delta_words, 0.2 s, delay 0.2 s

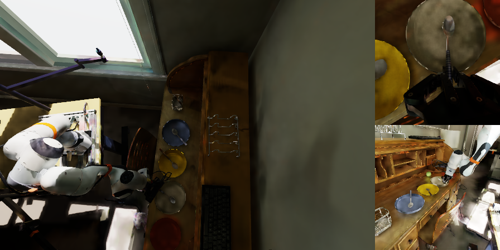R -205 1213 -92, 33 92 -22, -56 0 -83, 15. Camera 1270, 0 96 28, 100 0 0

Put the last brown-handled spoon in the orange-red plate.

R left 3 up 20 away 2 tipaway 0 open 35
